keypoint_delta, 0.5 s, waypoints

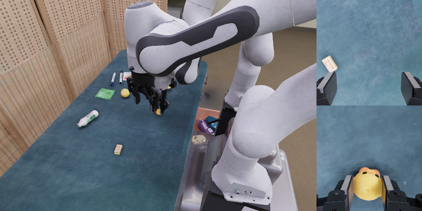R 8 735 799, 0 100 0, 75 0 -66, 27. L -45 477 544, 0 100 0, 78 0 -62, 63. Camera 767, 0 66 75, 100 0 0

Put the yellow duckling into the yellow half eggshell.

R501479504520500482480500517 L500500500496500503503500497
